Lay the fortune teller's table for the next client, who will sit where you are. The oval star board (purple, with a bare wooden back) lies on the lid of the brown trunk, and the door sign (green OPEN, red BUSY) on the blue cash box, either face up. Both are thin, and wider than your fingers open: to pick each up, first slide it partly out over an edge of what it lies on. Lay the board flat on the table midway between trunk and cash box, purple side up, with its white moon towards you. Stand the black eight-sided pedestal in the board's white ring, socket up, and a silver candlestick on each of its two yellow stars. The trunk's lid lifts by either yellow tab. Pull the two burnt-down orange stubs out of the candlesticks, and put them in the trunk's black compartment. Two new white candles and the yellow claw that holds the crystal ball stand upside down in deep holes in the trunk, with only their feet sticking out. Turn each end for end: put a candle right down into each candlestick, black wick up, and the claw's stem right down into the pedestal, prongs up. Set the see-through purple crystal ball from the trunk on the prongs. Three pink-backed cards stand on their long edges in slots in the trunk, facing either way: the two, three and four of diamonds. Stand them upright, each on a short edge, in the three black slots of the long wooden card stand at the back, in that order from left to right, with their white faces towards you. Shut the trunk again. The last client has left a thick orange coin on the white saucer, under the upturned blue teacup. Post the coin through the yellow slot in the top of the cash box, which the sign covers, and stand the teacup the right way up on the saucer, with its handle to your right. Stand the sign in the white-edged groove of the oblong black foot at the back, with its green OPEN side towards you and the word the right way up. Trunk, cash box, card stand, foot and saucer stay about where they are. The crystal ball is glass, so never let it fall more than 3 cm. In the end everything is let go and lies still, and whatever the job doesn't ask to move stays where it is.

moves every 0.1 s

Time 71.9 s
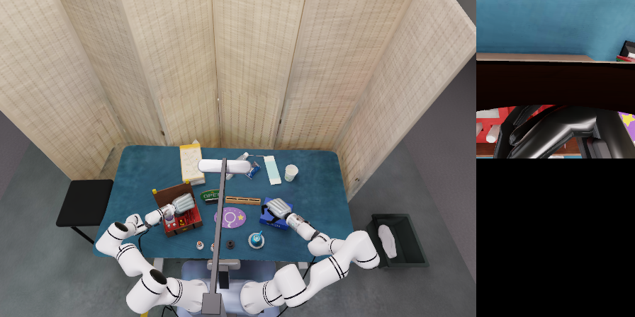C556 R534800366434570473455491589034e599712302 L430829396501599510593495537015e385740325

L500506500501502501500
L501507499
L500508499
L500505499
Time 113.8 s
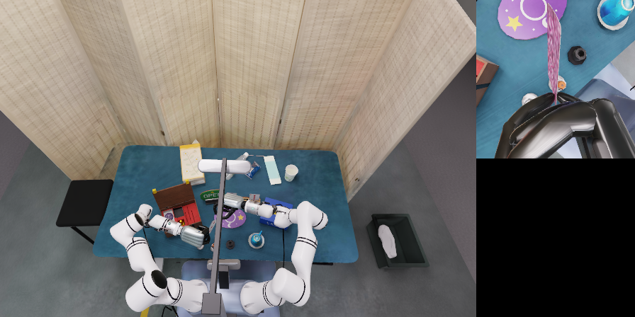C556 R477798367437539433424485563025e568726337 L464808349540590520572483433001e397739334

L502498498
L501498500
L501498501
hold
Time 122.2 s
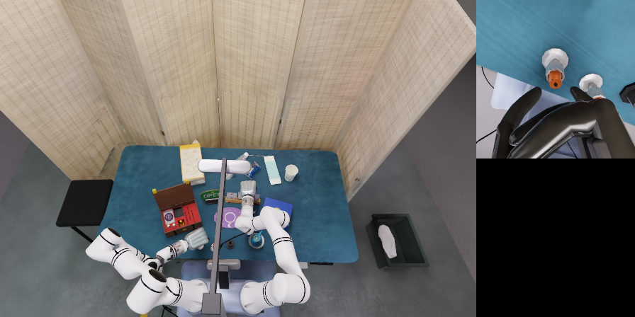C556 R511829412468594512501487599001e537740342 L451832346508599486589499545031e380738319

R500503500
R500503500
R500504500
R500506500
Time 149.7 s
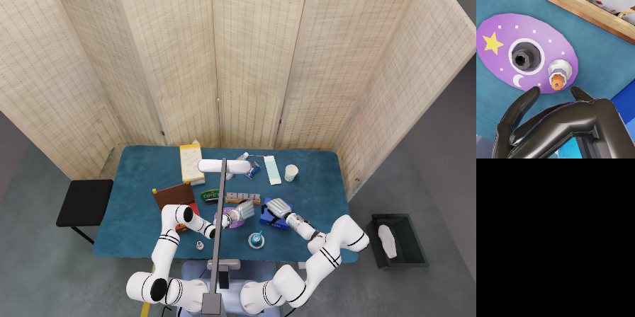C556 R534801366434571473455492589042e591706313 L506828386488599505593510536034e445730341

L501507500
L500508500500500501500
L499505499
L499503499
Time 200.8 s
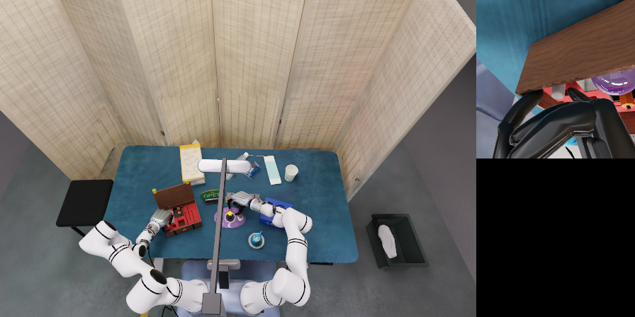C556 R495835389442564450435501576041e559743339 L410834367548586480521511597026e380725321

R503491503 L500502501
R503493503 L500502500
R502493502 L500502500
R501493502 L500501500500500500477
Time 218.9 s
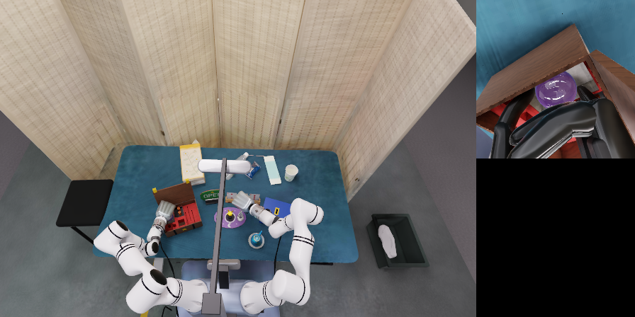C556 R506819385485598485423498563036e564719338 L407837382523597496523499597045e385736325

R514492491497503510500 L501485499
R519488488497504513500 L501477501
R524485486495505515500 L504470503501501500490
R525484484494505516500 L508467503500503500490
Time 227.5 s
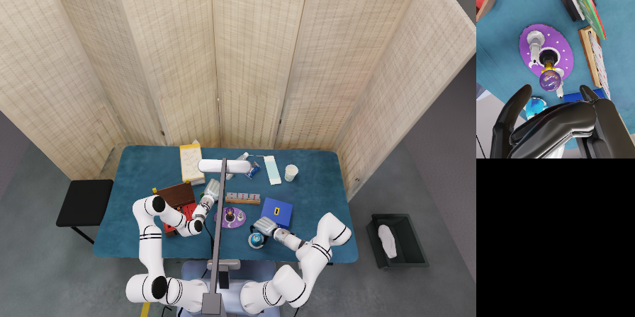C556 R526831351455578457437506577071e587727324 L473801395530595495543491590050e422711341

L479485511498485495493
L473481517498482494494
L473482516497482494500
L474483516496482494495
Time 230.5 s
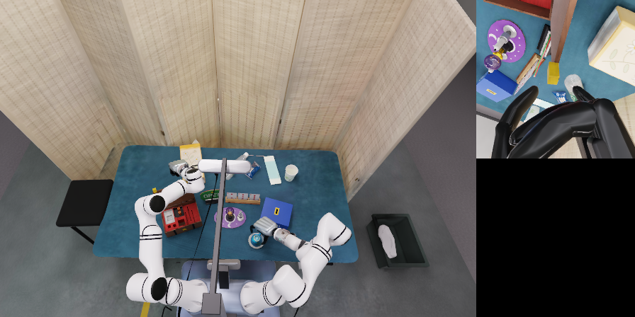C556 R526831351454578457437506577071e587727324 L434789416545589506451519585038e425706340

L501513497499500500491
L500516496499500500490
L502513495500501500485
L504509493501503501489
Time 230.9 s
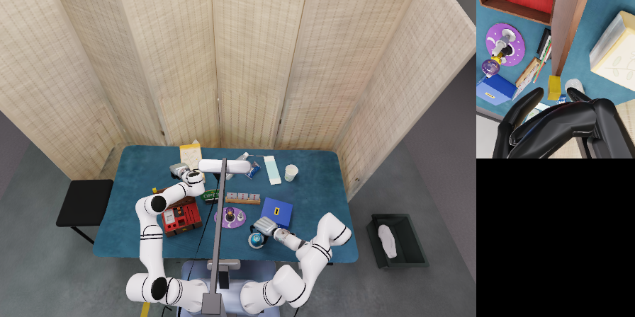C556 R526831351454578457437506577071e587727324 L434794414545589506451519585023e425707340

L506503487504507502495
L507499482506509502500
L508499475507513502510
L509501470509515502510
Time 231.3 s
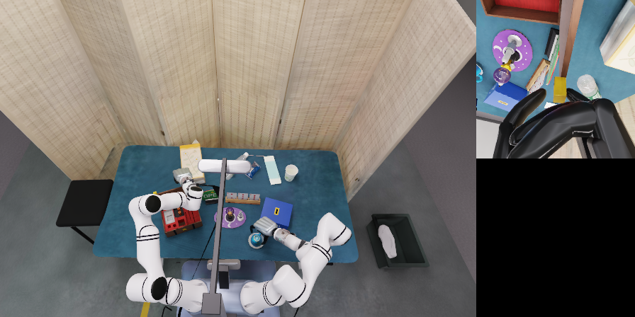C556 R526831351454578457437506577071e587727324 L438794407546588509463509592020e421703338

L510505467510516503500
L510508466510516503500
L510511467510517502506
L510515468510517501506
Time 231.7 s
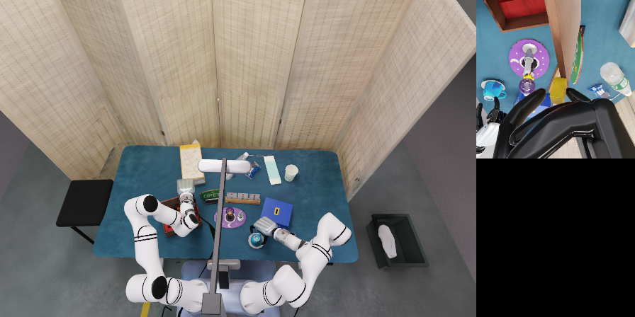C556 R526831351454578457437506577071e587727324 L443797394547587513485493599022e418706339

L509519470509516500507
L509521471509516499506
L509524473509516498509
L508526475509516498507
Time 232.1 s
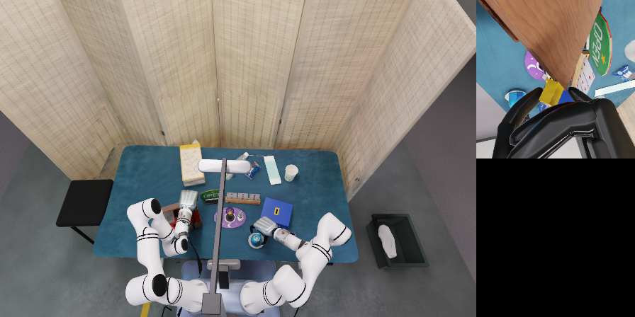C556 R526831351454578457437506577071e587727324 L448804384553584514507479597028e416723342

L507527478510516497510
L506528481510516497508
L505529484509516496511
L506529487509516496509
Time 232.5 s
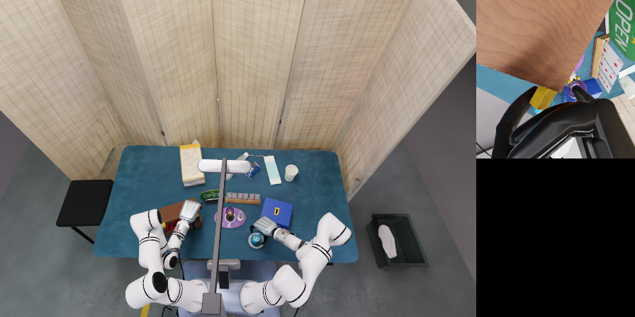C556 R526831351454578457437506577071e587727324 L452815377561578513527465590037e413742339

L504528490509515496511
L503525493507513496508e486533483
L501519496505510497506e487524485
L500515498504508497507
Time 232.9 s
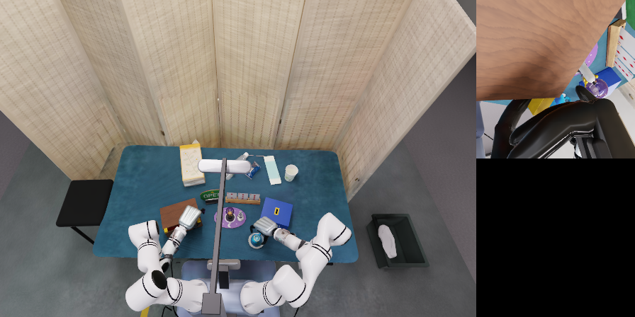C556 R526831351454578457437506577071e587727324 L453824375567573508539455580044e409755334

L501513499504507498507
L501512499504506499505
L501509499503505499500
L500508500502504498500
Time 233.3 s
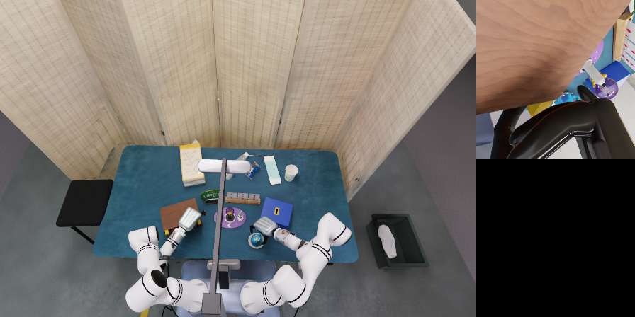C556 R526831351454578457437506577071e587727324 L453828374570571506544451575046e408761330

L500507500502504498505
L500508500503504499505
L501507500502504499500
L500504500
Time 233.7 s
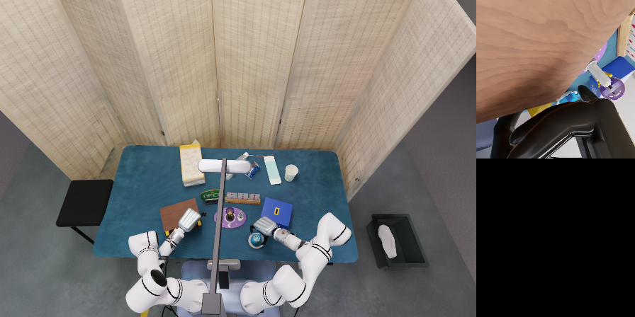C556 R526831351454578457437506577071e587727324 L453831374572569504547448572048e408764327

hold
hold
hold
R500502500 L501499502501500500511
R499504500 L502499503501500500511
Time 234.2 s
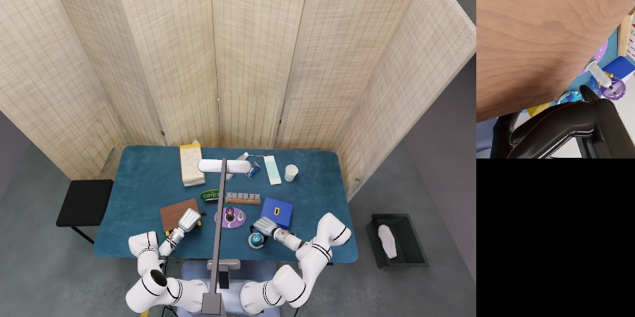C556 R526831351454578457437506577071e587727324 L453831374572570504547448571053e408765327

R499509500 L504499502500500500522
R500512500 L505499502500499500519
R500512500 L506498497500500500516
R500509500 L506498493500500500509
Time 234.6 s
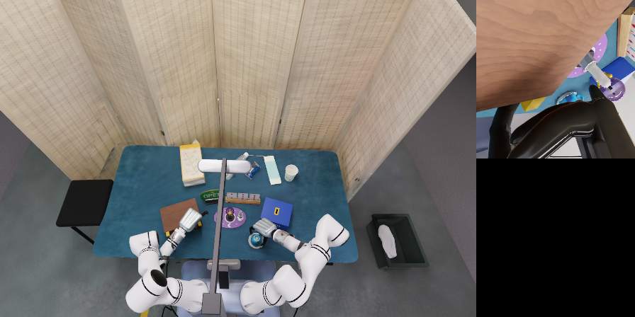C556 R526835351454578457437506577071e587731325 L455831374571570504547448571072e408765327

R500507500 L506499492500500500506
R500506501 L505499492
R500503501 L503499495
R501503501 L503499495e495501497
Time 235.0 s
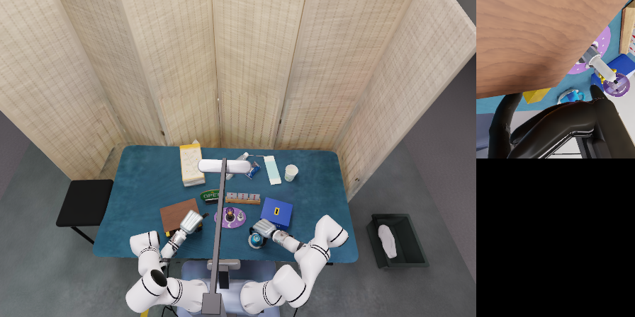C556 R526837351455578457437506577071e587733325 L456831371571570504547448571074e409765327

R501503501 L503500494e495501497
R500504500 L502500494
R500502500500500500462 L501499497
R500501500500500500462
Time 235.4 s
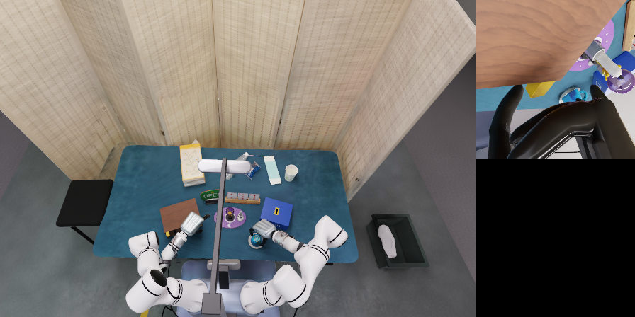C556 R525838351454578457437505577054e587734325 L457831369571570504547448571074e408765326

R501500501501500500484
R501501501500500500494
R500501501500500500494
R500500501500500499494
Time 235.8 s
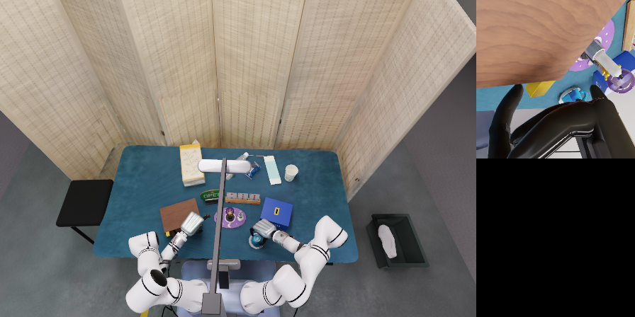C556 R525838351454578458437505577050e587734325 L457831369571570504547448571074e408765326

R500500500500500499504
hold
hold
hold
R500497500 L500499500498500497500
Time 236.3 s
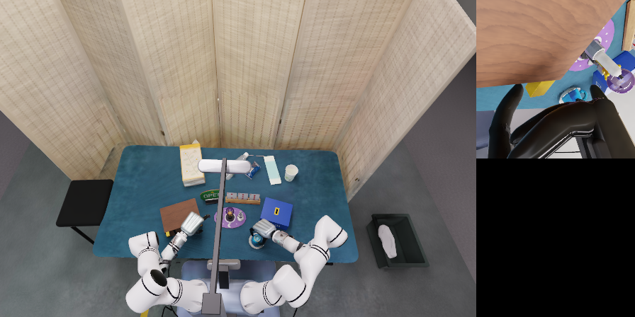C556 R526838351455578457437506577050e587733325 L457830369572569504546448572074e408765326

R501493500 L500497501497501495500
R499484501 L499494502494501492505
R498478502501500501500 L499492503490500488505
R492473506504499505500 L499490504488500487505
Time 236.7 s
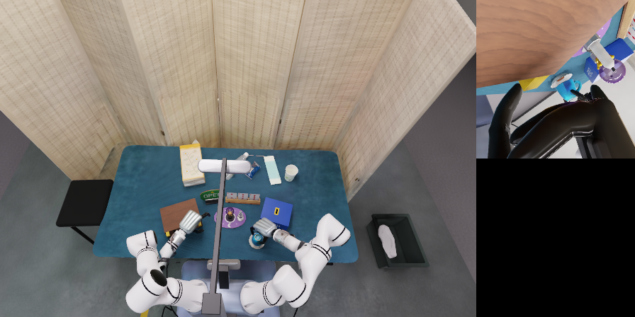C556 R525832351454578458437505577050e587729324 L458828370582557496539450577075e406763327

R487471509506499508500 L499490503488501487500
R480471511508499512500 L499490503489501487500
R477473512508499514500 L499491503490501488500
R482481509507499510500 L499494503493500492500
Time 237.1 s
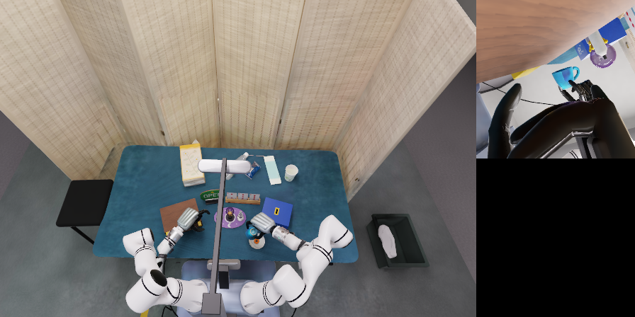C556 R518821355443574464436488576050e589729323 L458823370591539487531456584076e403760328

R481480510507499510500 L498494503492500493500
R478477512508499513500 L499492502490501490500
R482480510507499511500 L499493503493501492500
R482480509507499511500 L500494503492501492505
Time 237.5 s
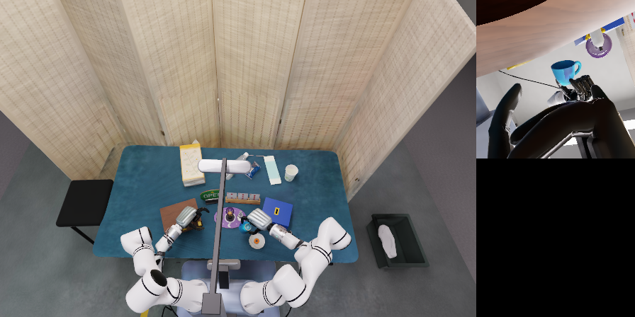C556 R511814359433568470438472573050e589734322 L458820371595524482526463589077e402758329

R478476512508499513500 L500493503489502490505
R481479510507499511500 L500494503492501493500
R481479509507499511500 L500493503493501493500
R478476511508499513500 L501491502489502490500
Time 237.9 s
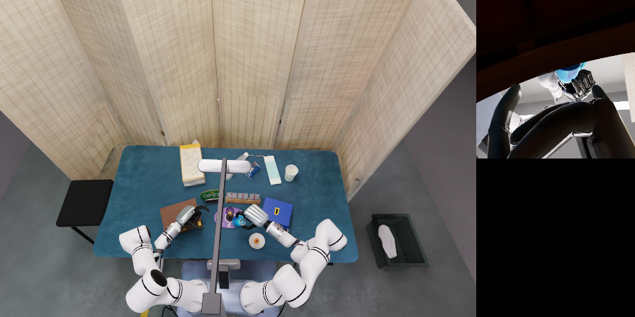C556 R503806363423559475443455569050e587740323 L458817371597508478523472593078e401756329

R481479509507499512500 L499494503492501493500
R481479509507499512500 L500494503492501494505
R478476511508499513500 L501492502489502491505
R481478509507499511500 L500493503492502493500
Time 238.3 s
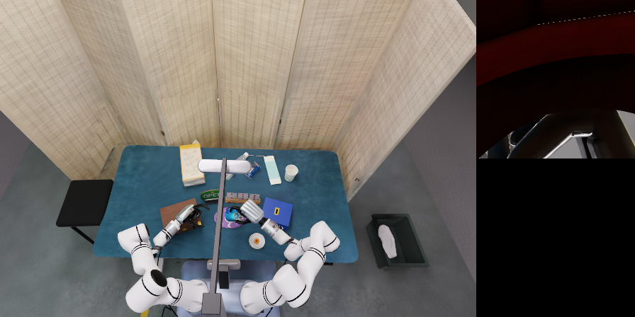C556 R495798367415547479451440563050e584748324 L459814372597492476523482596080e400754330

R481478509507499511500 L500494503492502494500
R478475511508499513500 L500492503489502491500
R480478508507499512500 L500494503491501493500e495495500
R481478508507499512500 L500495502492502494505
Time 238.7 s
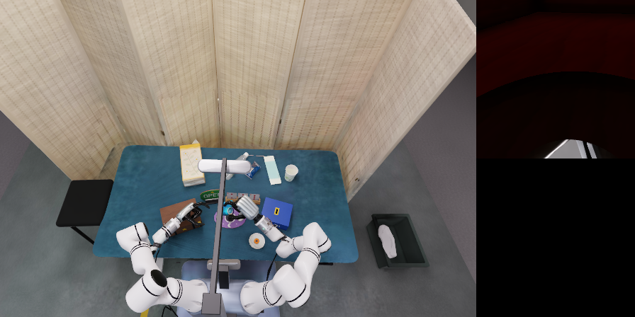C556 R487790371408535482461428557050e578756325 L459811373594477475524493597080e400752331

R478475511508499513500 L499492502489502492505
R480478508507499511500 L498494503491501494500
R480478507507499511500 L500494503490502494500
R479475510508499513500 L501492502487503491500
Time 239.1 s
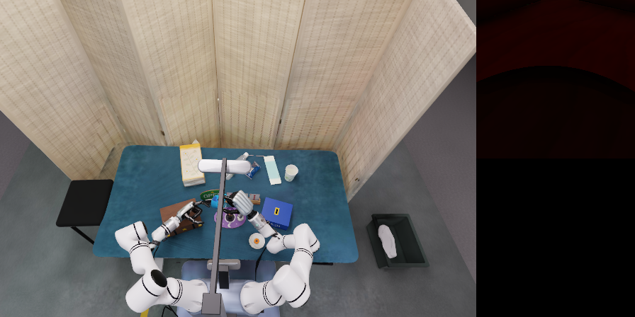C556 R480781375404522483473417549050e569763327 L459808373590462478526506596081e399750331

R484481506506499510500 L500495502492502495500
R489487503504499507500 L500495502491502495505
R491488504504499506500 L500491503486503491505
R493491502503500504500 L501490503485504491500
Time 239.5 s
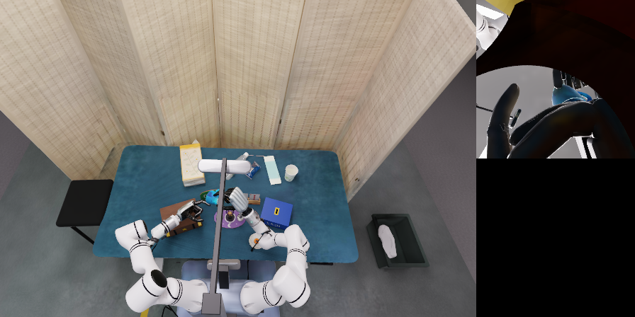C556 R475777377402514483480412544050e561767327 L459804374583447484531519593083e400749332

R497496500 L501490503486504491500
R500498500 L501490502485504491500
R500497500 L500491502485504492500
R500497500 L501491502485504492500
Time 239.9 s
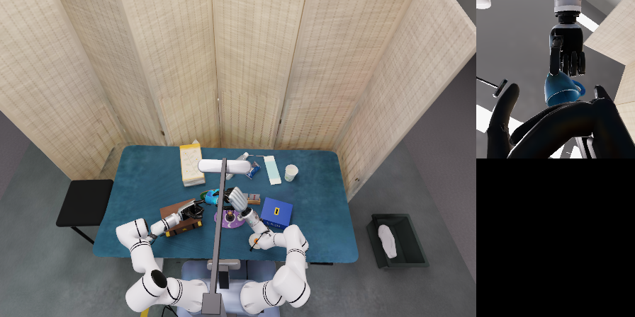C556 R474776377402513483480412544050e560767327 L460800375573432494539535585083e401747333

R500498500 L501490503485504492500
L501490502484505492500
L501490502484505493500
L501489502485505493500
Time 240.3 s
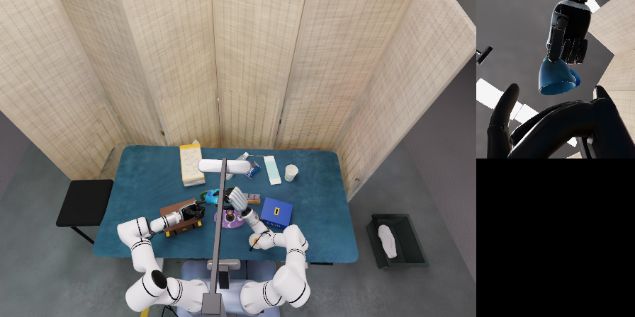C556 R474776377402513483481412543050e560767327 L460795376564423508549549572083e402746334

L501489502485505493500
L501489502484505493500
L502489502484505493500
L503490502489504495500
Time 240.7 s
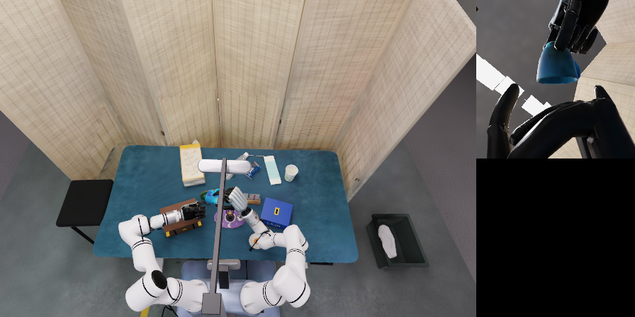C556 R474776377402513483481412543050e560767327 L460791378556420523559557557083e403746335

L504492501494503497500
L504493501495502498500
L503494502496502499500
L503494502497501499500
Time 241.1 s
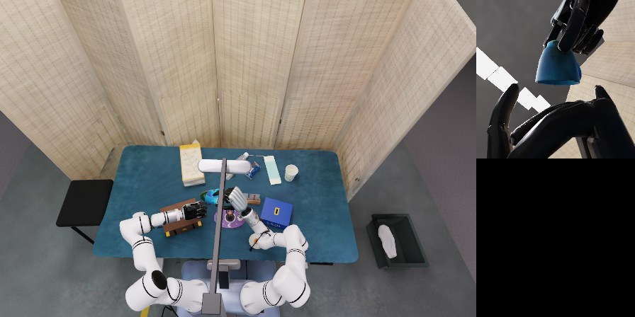C556 R474776377402513483481412543050e560767327 L461788378554420527563559551083e404744336

L503494502
L503494502
L502496502
L501498501
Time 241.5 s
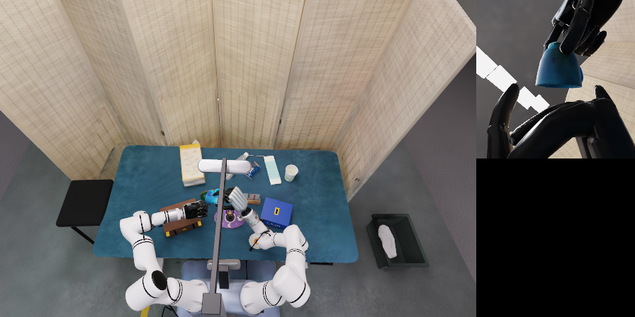C556 R474776377402513483481412543050e560767327 L462786378554420527563559550083e405743337

L500500501
hold
hold
L500498503500501500500
L501496505
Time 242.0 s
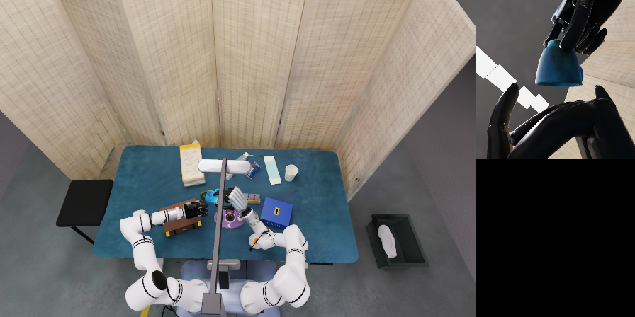C556 R474776377402513483481412543050e560767327 L462786379554420528563560550083e405742337

L505492506501502499500
L508489507
L510486506
L510485505
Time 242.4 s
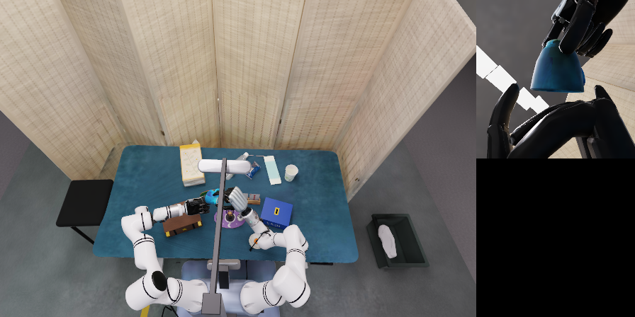C556 R474776377402513483481412543050e560767327 L465781381553420526565559549083e406740338

L507489504
L505492503
L502497502500500499462
L501498501500501499462
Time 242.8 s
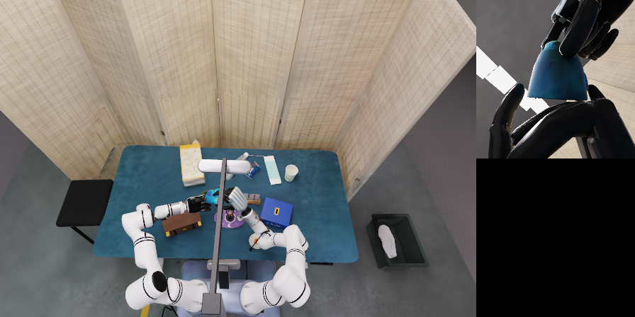C556 R474776377402513484481412543050e560767327 L467779383553419526565558549065e408737339

L500500500500500500483
L499500499500500500494
L499500499500500500494
L500500500500500500494
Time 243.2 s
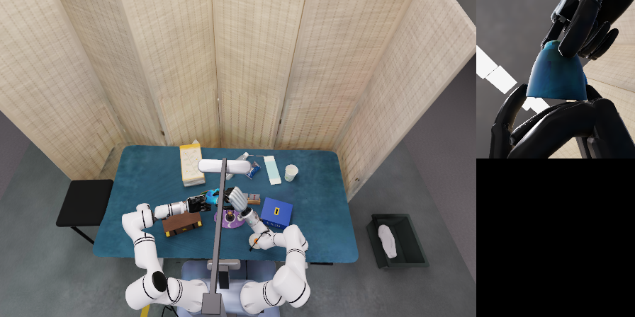C556 R474776377402513483481412543050e560767327 L467778383553419526565558549060e408737339

L500500500500500500504
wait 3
R500500500500500500535
R500500500500500500535
R500500500500500500520
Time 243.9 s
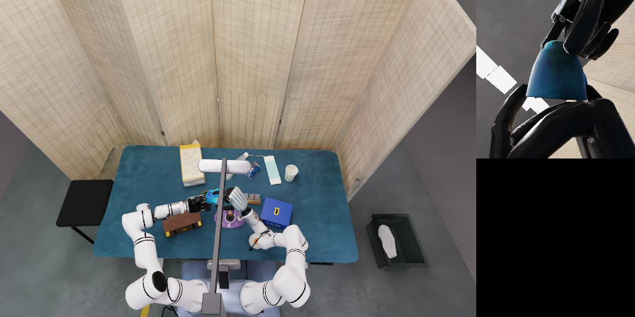C556 R474776377402513484481412543070e560767327 L467778383553419526565558549060e408737339

R500500499500500500505
hold
hold
hold
R505498497
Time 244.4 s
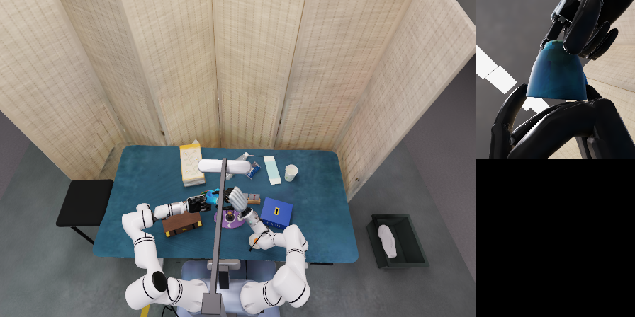C556 R475775377402513484481412543071e561767327 L467778383553419526565558549060e408737339

R510496494
R519497490498500499493
R525499486496500498493
R528509486491502495492
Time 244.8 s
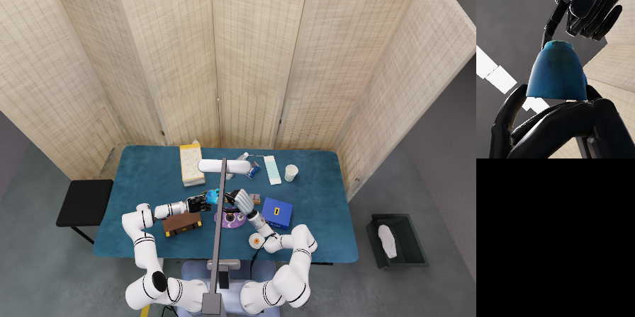C556 R482774373402514483480414547070e570763326 L467778383553419526565558549060e408737339

R527518487487502493500
R525526488484503491494
R524528489484504491500
R515519493489502494500
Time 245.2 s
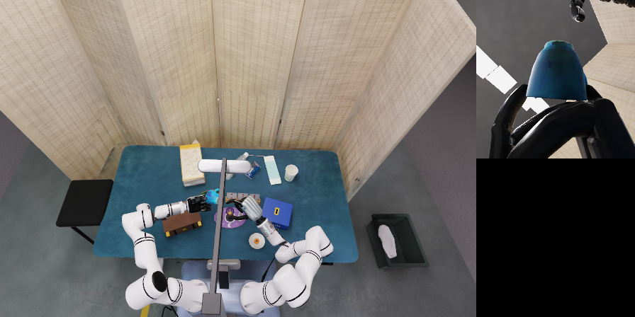C556 R492783368404521484473428564061e582756321 L467778383553419526565558549060e408737339

R516520494490503494495
R518525491488504493495
R516522492489503494500
R515522492490503494496
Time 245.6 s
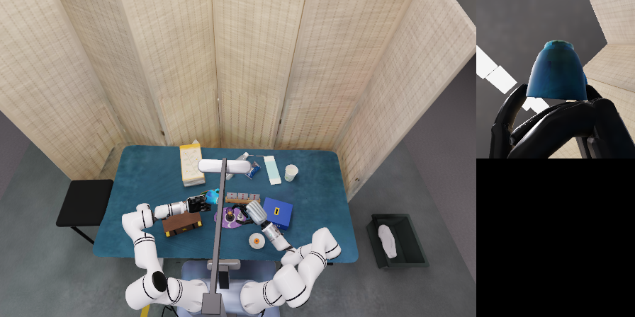C556 R498791365405527485471440574054e587753318 L467778383553419526565558549060e408737339

R518526491488504492495
R516524492489504493500
R516523492490504494496
R518528490489505493495
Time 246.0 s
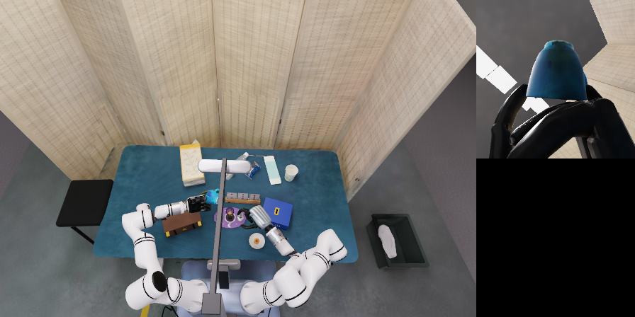C556 R504800362407534486470454584045e591749316 L467778383553419526565558549060e408737339

R517526491490505493500
R516526491490504493500
R517529491489505493500
R517528491490505493500
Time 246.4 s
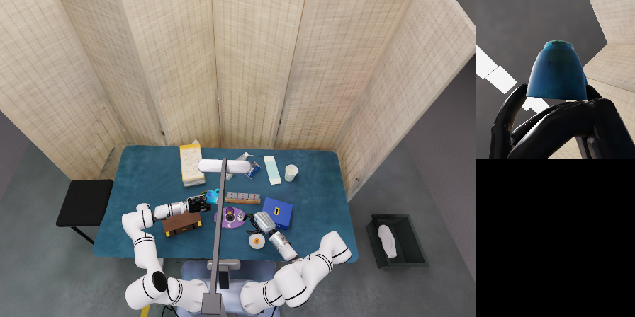C556 R511811359410542487472469591043e593748313 L467778383553419526565558549060e408737339

R516528490490505493500
R517530490490505492500
R517530490490505492500
R517530491491505493500
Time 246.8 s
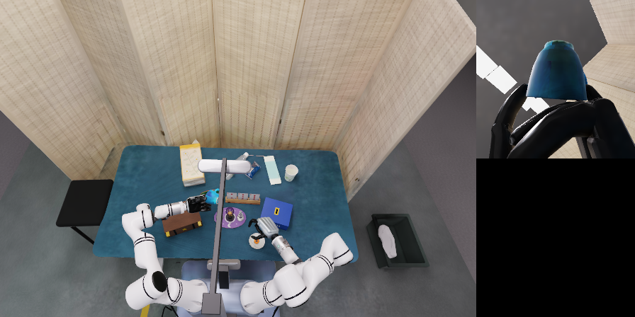C556 R518823356414550487476484596043e594748312 L467778383553419526565558549060e408737339

R516531491491505493500
R515530491491504493500
R509519493494503496500
R506516495496502497500
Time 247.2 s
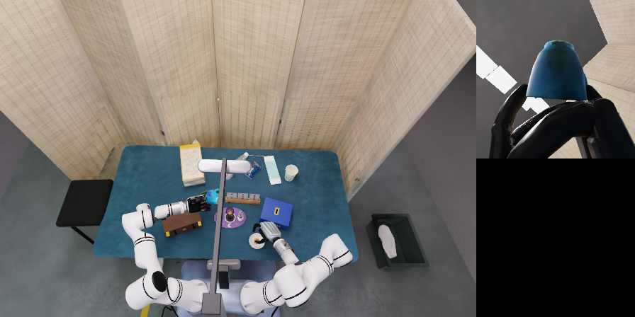C556 R523832353418555487481494598043e594749311 L467778383553419526565558549060e408737339

R505517496497501497500
R506517496497501497500
R504514496497501498500
R503511497498501498500
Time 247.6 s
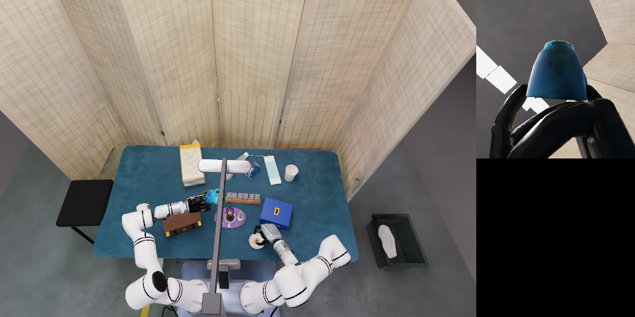C556 R525837352419558486482498598043e593752311 L467778383553419526565558549060e408737339

R503509497498501498500
R502507497
R501507498
R501508498
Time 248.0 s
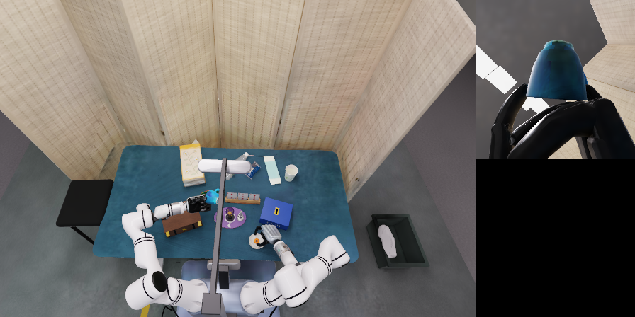C556 R526840352420559487483500599043e593753311 L467778383553419526565558549060e408737339

R500509498
R500507498
R499503498
hold
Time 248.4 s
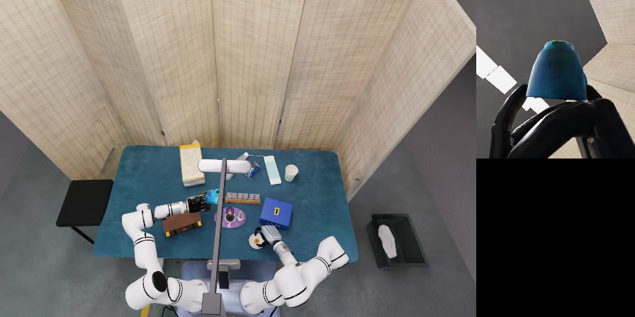C556 R526842352420559486483500599043e592754311 L467778383553419526565558549060e408737339

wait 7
R500502500
R500504500
R501508501
R500510501
